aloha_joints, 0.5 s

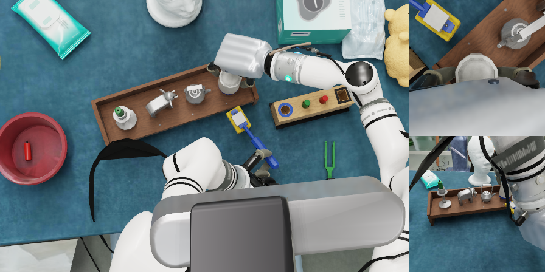R joints 50 -96 70 -39 138 51 91, 486 -107 129, -22 15 -96, 51 86 2, 49, tips -6 64 132, -6 135 139, -13 89 82, -31 89 77, -50 95 73. L joints -146 -97 41 -77 102 49 -294, 300 -169 150, 66 -69 -29, -49 -11 -87, 17, tips -6 75 127, -5 118 135, 6 83 82, 24 84 76, 43 90 74. Camera 210 -16 1111, 15 -2 -99, -12 -99 0
[-2.543, -1.695, 0.708, -1.348, 1.772, 0.861, -5.123, 0.18, -0.006, 0.075, 0.127, -0.005, 0.118, 0.135, 0.006, 0.083, 0.082, 0.024, 0.084, 0.076, 0.043, 0.090, 0.074, 0.872, -1.670, 1.223, -0.685, 2.415, 0.883, 1.594, 0.50, -0.006, 0.064, 0.132, -0.006, 0.135, 0.139, -0.013, 0.089, 0.082, -0.031, 0.089, 0.077, -0.050, 0.095, 0.073]

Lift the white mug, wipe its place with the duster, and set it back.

[-2.543, -1.695, 0.708, -1.348, 1.772, 0.861, -5.123, 0.00, -0.006, 0.074, 0.127, -0.005, 0.117, 0.135, 0.006, 0.083, 0.082, 0.024, 0.084, 0.076, 0.043, 0.090, 0.074, 0.881, -1.704, 1.234, -0.626, 2.420, 0.903, 1.548, 0.00, -0.006, 0.064, 0.132, -0.006, 0.135, 0.139, -0.014, 0.089, 0.083, -0.031, 0.089, 0.077, -0.050, 0.095, 0.073]
